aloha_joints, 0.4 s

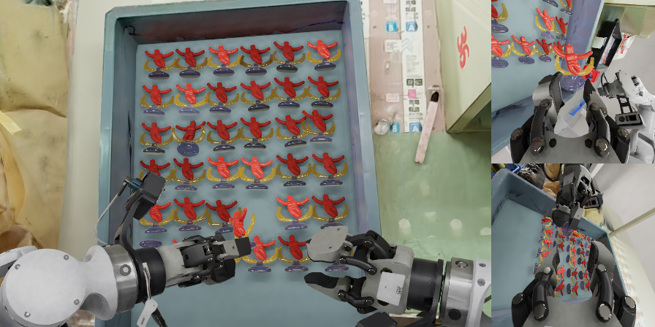R joints 6 -28 -38 -120 -67 5 -22, 320 -18 247, 21 96 -20, 78 -4 63, 46. L joints -4 -23 26 -123 -67 11 -11, 336 82 207, 23 -75 -62, 26 -57 78, 30. Camera 290 -6 897, 23 10 -97, 1 -99 -11
[-0.064, -0.403, 0.456, -2.139, -1.167, 0.200, -0.185, 0.25, 0.112, -0.495, -0.660, -2.090, -1.171, 0.082, -0.376, 0.38]

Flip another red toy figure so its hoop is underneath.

[-0.121, -0.842, 0.351, -2.002, -1.209, 0.856, -0.032, 0.21, 0.102, -0.442, -0.547, -2.095, -0.590, -0.278, -0.210, 0.38]
